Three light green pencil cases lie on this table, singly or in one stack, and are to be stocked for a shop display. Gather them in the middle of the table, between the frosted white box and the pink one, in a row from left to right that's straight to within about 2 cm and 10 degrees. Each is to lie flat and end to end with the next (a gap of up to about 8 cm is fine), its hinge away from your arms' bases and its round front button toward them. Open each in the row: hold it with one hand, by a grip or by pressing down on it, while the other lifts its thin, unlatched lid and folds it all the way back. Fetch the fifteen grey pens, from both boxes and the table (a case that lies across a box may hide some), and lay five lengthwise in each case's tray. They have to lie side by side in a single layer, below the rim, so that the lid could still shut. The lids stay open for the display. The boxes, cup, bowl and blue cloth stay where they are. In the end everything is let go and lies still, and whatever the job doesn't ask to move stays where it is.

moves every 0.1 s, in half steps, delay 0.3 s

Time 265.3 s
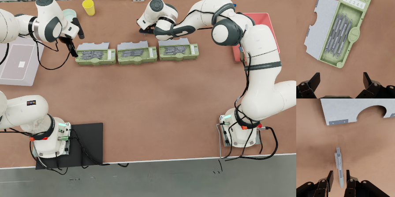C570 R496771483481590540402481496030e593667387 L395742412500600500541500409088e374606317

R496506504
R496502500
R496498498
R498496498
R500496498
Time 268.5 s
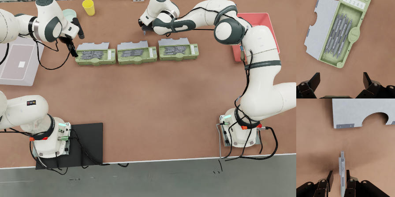C570 R498775482477594523403478492030e597674390 L395742412500600500541500409088e374606317

R486522505494502510484
R486524507496502510484
R486524505496502510485
R486520505496502510500
R484518507496502510500
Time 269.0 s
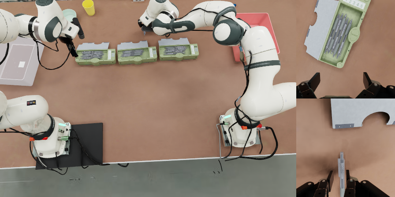C570 R497776482476594523403478492014e596675390 L395742412500600500541500409088e374606317

R484516507496502510500
R486518507496502510486
R486520507496502510486
R482496499496504510487
R480470491496504510490
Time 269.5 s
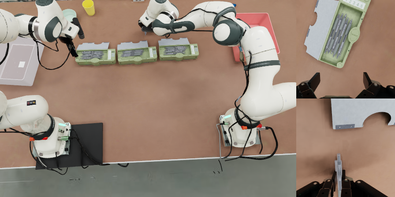C570 R497777482476594523403477492013e596675390 L395742412500600500541500409088e374606317

R475456473492520506490
R474442457488536503490
R477442439484550499490
R482446423482556495490
R488458417484558493490
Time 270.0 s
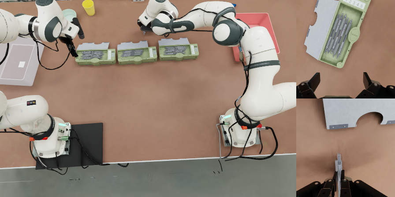C570 R494773481475594523403474498010e595674389 L395742412500600500541500409088e374606317

R494468416486560493490
R498476418488560493490
R500480418488560493490
R500480418490560494490
R498478420492562494490
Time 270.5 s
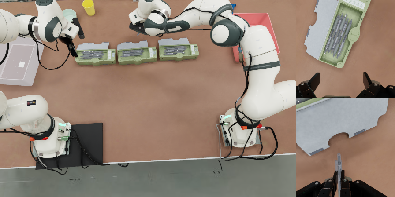C570 R487766470483596522407477529010e589666385 L395742412500600500541500409088e374606317

R496476420494562494490
R494476420494562492490
R492476420496562494490
R492476422498560494490
R490476423500560494490
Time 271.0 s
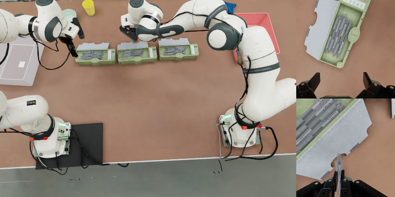C570 R484763455495598521422483560010e583660378 L395742412500600500541500409088e374606317

R490476425500562494490
R486476427502562494490
R481476429504562494490
R477480431506560496490
R477484431506560496490
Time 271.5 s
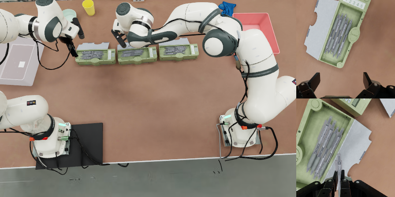C570 R480760440507598520447486584010e576657371 L395742412500600500541500409088e374606317

R482492453504544498490
R486508463502534498490
R485524471502528500490
R487536473500526502490
R485540473500524502490
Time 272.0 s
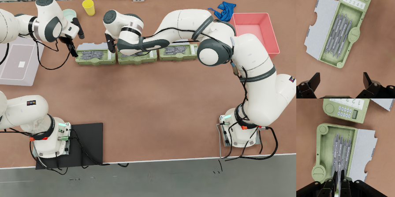C570 R477756427518596521475484596010e569657363 L395742412500600500541500409088e374606317

R485534479500520502490
R487530487500514502490
R488528495500512502490
R492528500498510502490
R494528502498508502490
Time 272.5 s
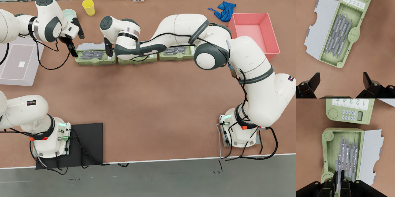C570 R476760421521596520485483597010e566660361 L395742412500600500541500409088e374606317

R494530502498508502490
R492528500498508504490
R490522500498508504490
R490516500500508504490
R488512501500508504490
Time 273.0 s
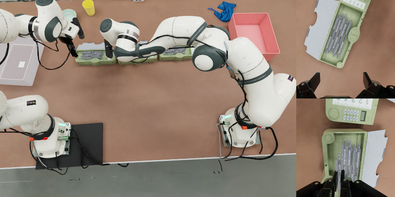C570 R476764421522596520486483598010e565662361 L395742412500600500541500409088e374606317

R488512499500508504490
R488512501500506504490
R490512500500506504490
R492510500
R494506502
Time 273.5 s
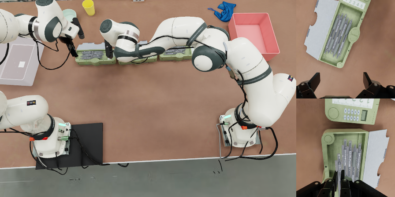C570 R476765421522596520487483598010e565663361 L395742412500600500541500409088e374606317

R496502502
hold
hold
hold
hold
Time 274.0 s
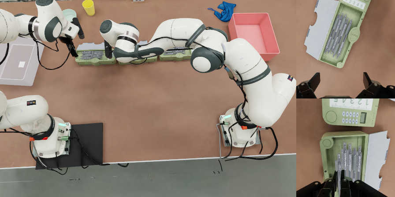C570 R474766421521596519490483598010e564665361 L395742412500600500541500409088e374606317

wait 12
R502504500
R500508502500502500490
R500510502
R500512502
R500512500500502500514
R498510500500502500507
R498508500500502500507
R498508500
R498506502
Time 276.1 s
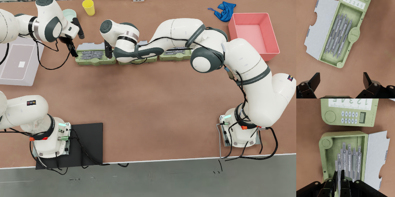C570 R474767421521596519490483598014e564665361 L395742412500600500541500409088e374606317

R498506502
R498504502
R496502502
R496500502
R494500502
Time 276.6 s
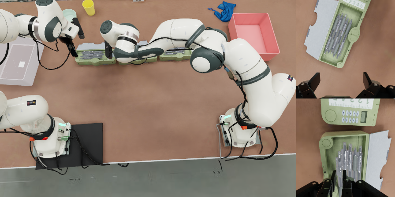C570 R475767421521596519490483598017e564665361 L395742412500600500541500409088e374606317

R496500502
hold
hold
R502478500
R502456500
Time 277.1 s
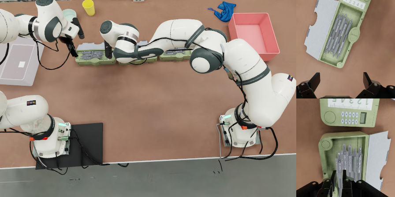C570 R474768421521596519491483598017e564666361 L395742412500600500541500409088e374606317

R514436499498500500500
R530420495496498502500
R563402491492498504500
R595392489488496505500
R623386484484494507540
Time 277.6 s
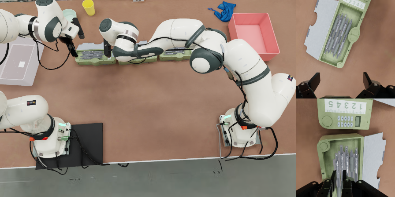C570 R472763423519596519493482598017e566662361 L395742412500600500541500409088e374606317

R609412479488492505540
R620414472488492505540
R624416464488492507540
R632410462486490509540
R644400465487490511533
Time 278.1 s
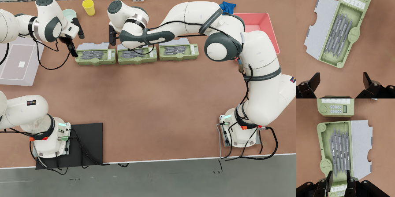C570 R482748425513598513496487599037e576647363 L395742412500600500541500409088e374606317

R618424470492492508521
R620424468494492506508
R620424464492492508500
R626416462490490509500
R606434469494490506500
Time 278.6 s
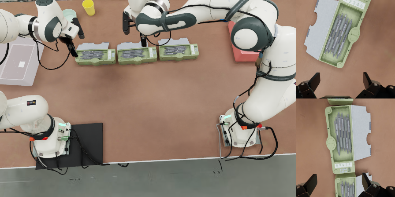C570 R499732425505600504497496600089e592628361 L395742412500600500541500409088e374606317

R581458474500492502500
R552484468502492498500
R530502465502492498500
R522508469502492498500
R523504475502492498500
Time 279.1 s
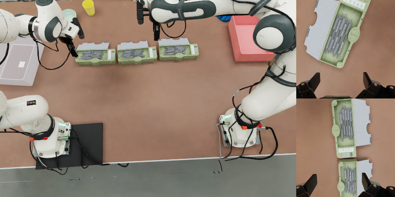C570 R514719424499600499496501600089e604617353 L395742412500600500541500409088e374606317

R525500479502494496500
R525500485
R519500489
R510504494
R502504498
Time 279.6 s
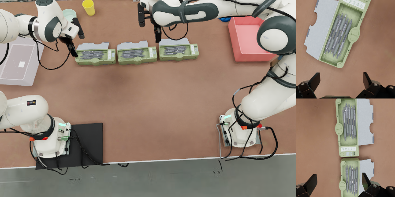C570 R515720421500600500494500600089e605616351 L395742412500600500541500409088e374606317

R496504502
R494502504
R494502504
R494502504
R494502504
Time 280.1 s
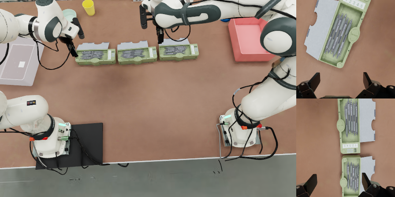C570 R517720420501600500493500600089e606615349 L395742412500600500541500409088e374606317

R494502504
R494502504
R494502504
R494502504
R494502504
R494502504
R494502504
R496502502
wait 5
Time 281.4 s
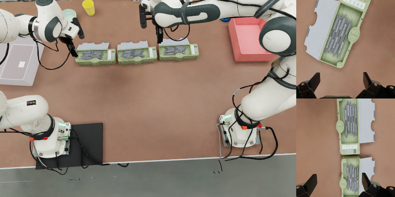C570 R516720420500600500493500600089e606615350 L395742412500600500541500409088e374606317

hold
hold
R504498500
R504498500
R504498500
R504498500
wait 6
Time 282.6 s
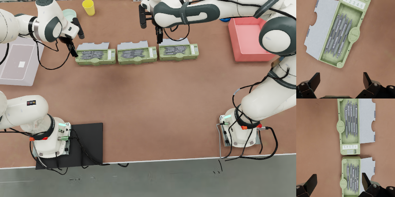C570 R516720420500600500493500600089e606615350 L395742412500600500541500409088e374606317

hold
hold
hold
hold
hold
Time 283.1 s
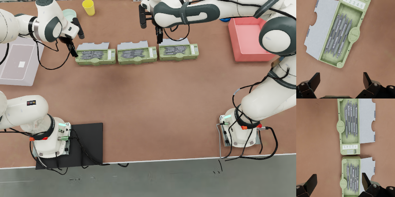C570 R516720420500600500493500600089e606615350 L395742412500600500541500409088e374606317

done
